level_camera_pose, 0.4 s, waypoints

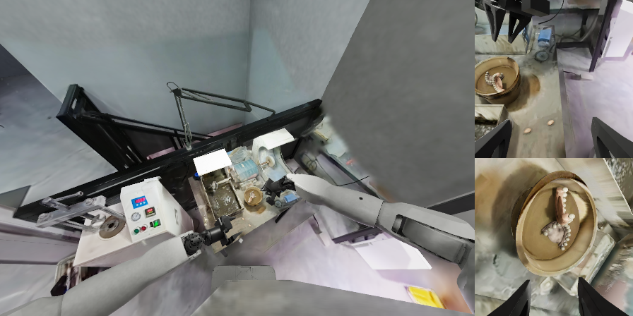R 170 794 377, -50 86 15, -77 -51 37, 38. L 1 721 165, 81 42 40, 44 1 -90, 67. Base. Camera 935, 0 78 63, 100 -1 0
R542699344450586515423449537038 L500680291581542540544501410067 B500500500

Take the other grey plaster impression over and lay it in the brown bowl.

R544699345449585515423448537039 L500680291581542540544501410069
